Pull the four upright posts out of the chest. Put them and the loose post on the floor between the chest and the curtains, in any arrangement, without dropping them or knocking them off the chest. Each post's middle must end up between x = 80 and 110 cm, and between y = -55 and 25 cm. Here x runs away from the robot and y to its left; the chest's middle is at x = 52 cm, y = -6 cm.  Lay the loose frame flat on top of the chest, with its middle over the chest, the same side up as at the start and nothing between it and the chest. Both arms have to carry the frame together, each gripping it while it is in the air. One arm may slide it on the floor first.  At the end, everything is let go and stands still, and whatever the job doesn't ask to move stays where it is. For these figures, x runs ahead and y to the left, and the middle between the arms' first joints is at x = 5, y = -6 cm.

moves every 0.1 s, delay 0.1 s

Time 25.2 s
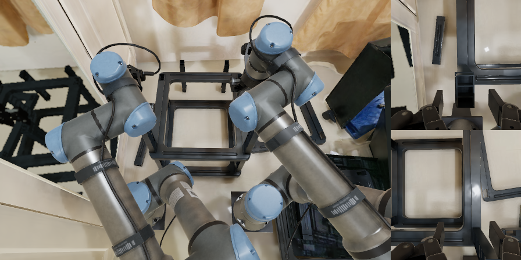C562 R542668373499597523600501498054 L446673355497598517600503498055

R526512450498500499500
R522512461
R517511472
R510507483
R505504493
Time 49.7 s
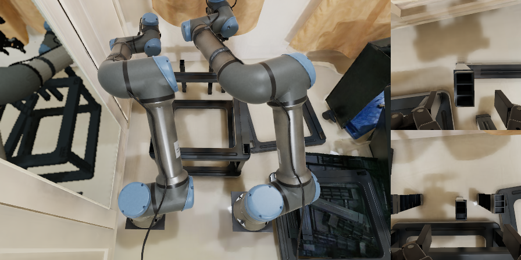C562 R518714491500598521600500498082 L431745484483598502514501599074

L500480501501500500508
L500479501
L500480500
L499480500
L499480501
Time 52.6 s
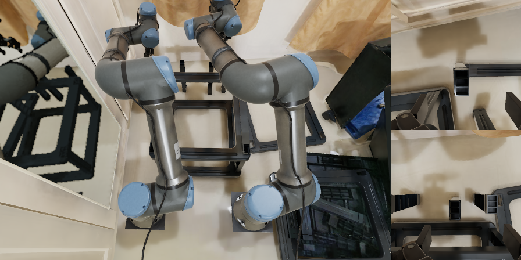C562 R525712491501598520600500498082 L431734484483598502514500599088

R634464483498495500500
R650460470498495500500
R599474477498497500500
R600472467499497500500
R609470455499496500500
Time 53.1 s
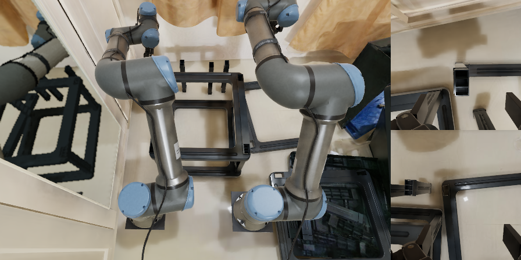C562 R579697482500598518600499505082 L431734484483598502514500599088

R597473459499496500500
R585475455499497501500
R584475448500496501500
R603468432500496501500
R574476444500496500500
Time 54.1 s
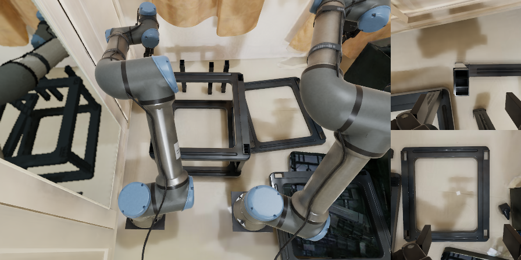C562 R639678447498599517599500513082 L431733484483598502514500599088

hold
L506500500
L522500500
L546500499499499499500
L572500497499497499500
L593501493499496499500
L612504486498496500500
L625504477498496500500
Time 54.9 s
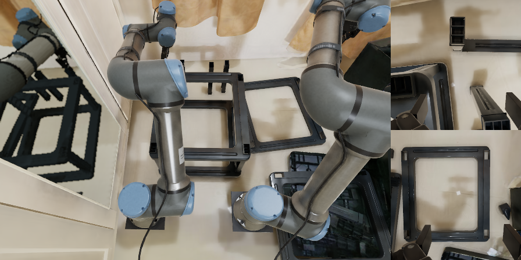C562 R639678447498599517599500513082 L458733482484599501510501599088

L635503466497495501500
L641503454498494501500
L644502442498494502500
L592503458499496502500
L590503450498496503500
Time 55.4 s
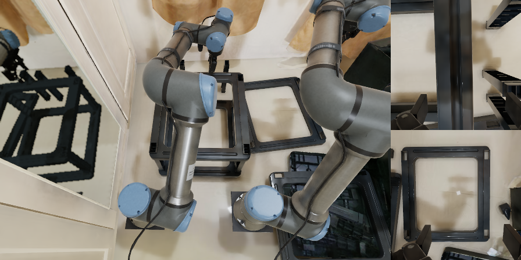C562 R639678447498599517599500513082 L518732464482598497502503600088

L597502437499495503500
L587502444499496503500
L579502439500496503500
L581502428500496504500
L605501399501495505500
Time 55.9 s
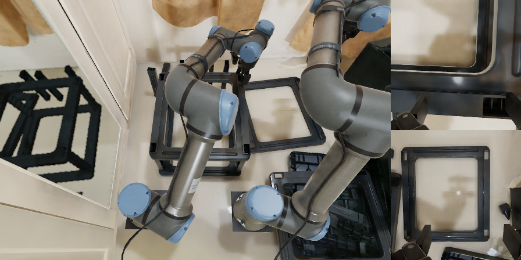C562 R639678447498599517599500513082 L555732439478597495495504600088

L589501402501495505500
L574500407501496505500
L559501416501496505500
L546501428501497504500
L532502446501498503500
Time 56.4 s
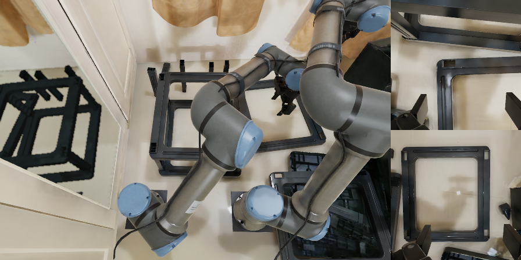C562 R639678447498599517599500513082 L591731398471596495488501599088

L519502466
L508503485
L502503495
L501503498
L501503499
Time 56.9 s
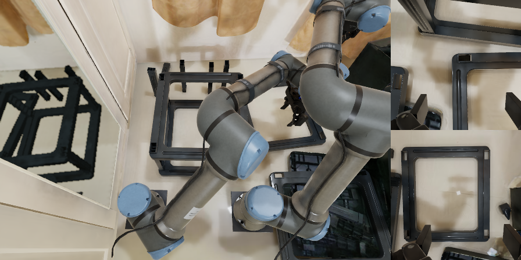C562 R639678447498599517599500513082 L598730386470595496487500599088

L501503499
L500503499
L500503499
L500502499
hold
hold
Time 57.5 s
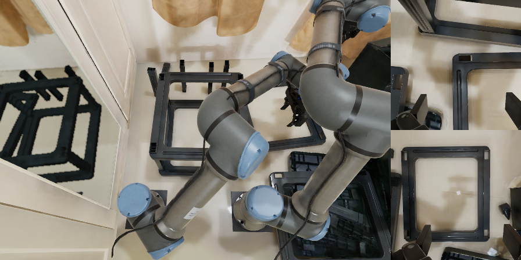C562 R639678447498599517599500513082 L598731386470595496487501599088

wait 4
L502517502
L507557506
L510609508
L506646505
L501601501
L495599496
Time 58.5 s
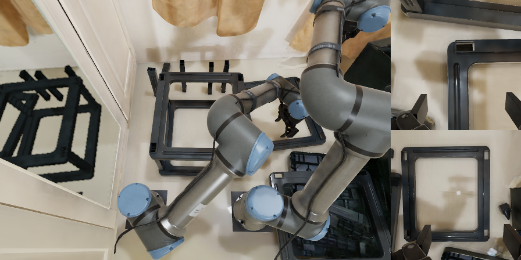C562 R639678447498599517599500513082 L600768388470595496487501599088

L492593493
L490596492
L494544495
L498512498
hold
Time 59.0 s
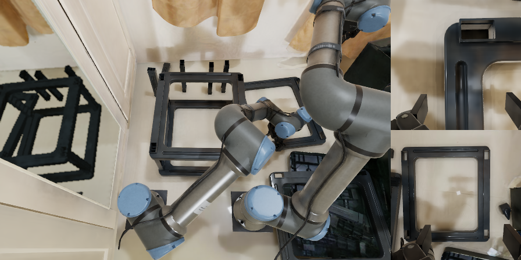C562 R639678447498599517599500513082 L598801386470595496487501599088

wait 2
R502505505
R507518517501500500500
R515538536503500501500
R523560552504500501500
R530580563504500501500
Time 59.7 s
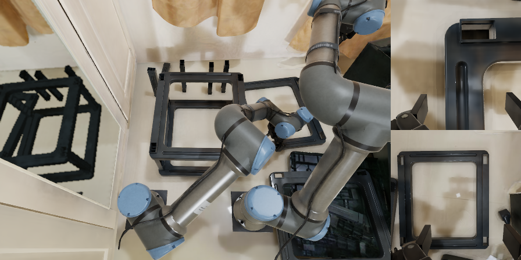C562 R642687456497598519599500513082 L598801386470595495487501599088

R533599567504500500500
R534614565505500501500
R533627560505500501500
R531634550505500501500
R527636539505500500500
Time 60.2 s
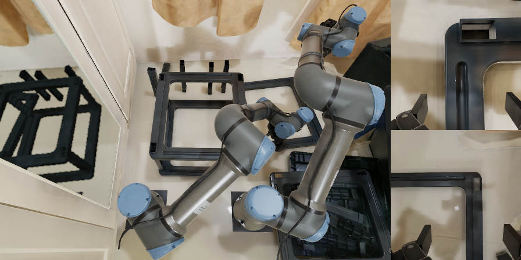C562 R657736484496597526599501513082 L598801386470595495487501599088

R522631526505500500500
R517619516505500501500
R512602508504500501500
R508578502503500500500
R505549500
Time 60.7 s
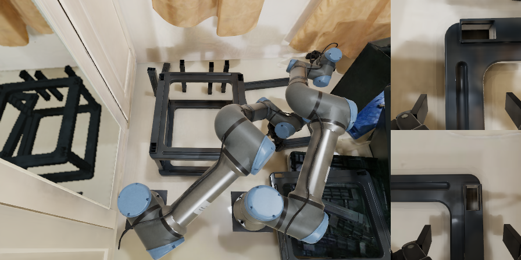C562 R665790494495594533599500513082 L598801386470595495487501599088

R503521499
R502505500
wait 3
R501506499 L500501500
R502512499 L500504500
R501514499 L500504500
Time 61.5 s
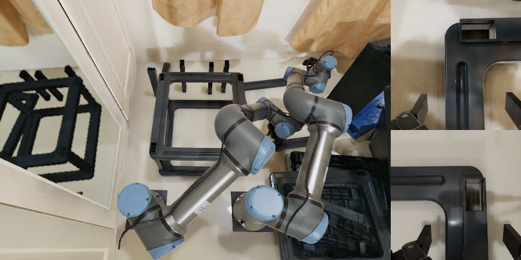C562 R666800494496594534599500513082 L598801386470595495487501599088

R501514500 L500509500
R500514500 L501512500
R500516500 L501516500
R500514500 L501514501
R501513500 L500513501
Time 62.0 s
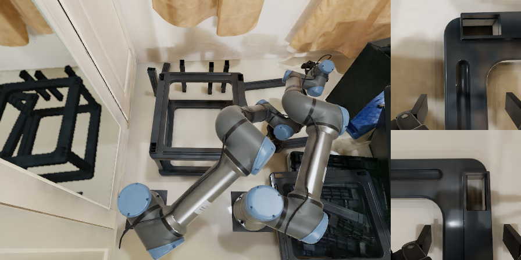C562 R666806494496594534599500513082 L598806386470595495487501599088

R501511500 L500511501
R500510500 L500510501
R500507500 L501507501
R500507500 L500506501
R500507500 L500506501
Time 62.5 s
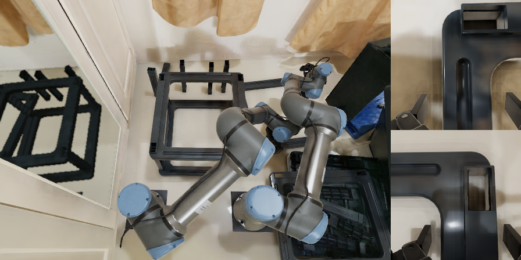C562 R666811494496594534599500513082 L598811386470595495487501599088

R500506500 L500505501
R501503500500500500460 L500503501501499500460
R501500500500500500460 L500500501501499500460
R500500500500500501460 L500500501500500500460
R500500500500500501460 L500500500500500500460
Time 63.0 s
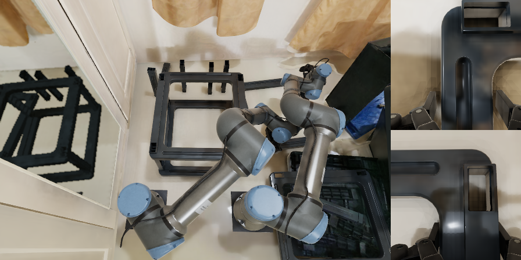C562 R666812494496594534599500513062 L598812386470595496486500599063

R500500500500500500460 L500500500500500500460
R500500500500500500460 L500500500500500500460
L500499500500500501460
hold
hold
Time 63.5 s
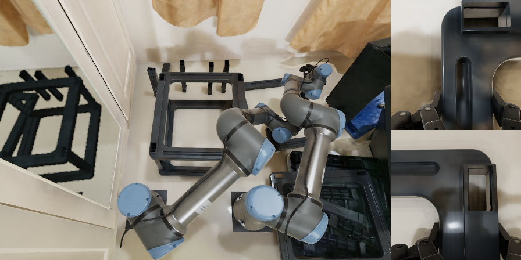C562 R666812494495594534599500513062 L598812386469595496487500599057

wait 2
R500494500 L500494501
R500488500 L500488501
R500483500 L500483500
R500481501 L501481501
R500487501 L501487501
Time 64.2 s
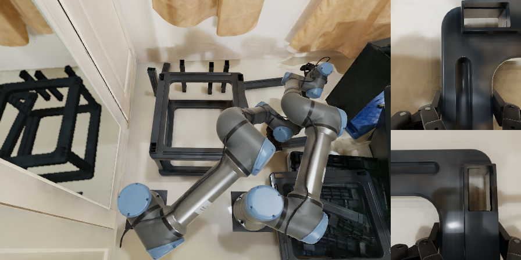C562 R666809494495594533599500513062 L598809385469595496486500599057

R500493501 L501493501
R500497500 L501497501
R500497500 L501497501
R500497500 L501497501
R500498501 L501498501
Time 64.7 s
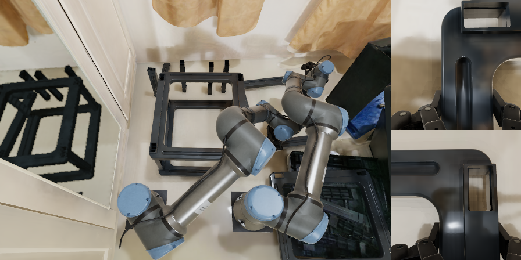C562 R666807494495594534599500513062 L598807385469595496486500599057

hold
hold
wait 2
R500494499 L499495500
R501488498501500500490 L499491500501501500490
R501483498 L498488500
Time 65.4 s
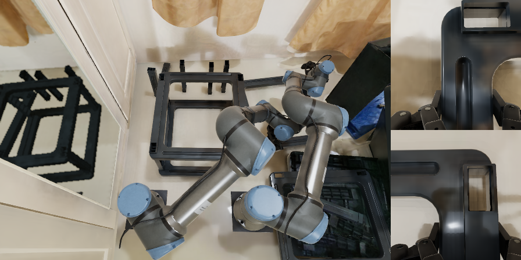C562 R666806494495594534599500513062 L598806385469595496487500599057

R502483498502501500490 L499489500
R501483498 L499488500501501500490
R501483497 L499488499
R501484497501501501490 L499489499502501500490
R501484497 L499489499
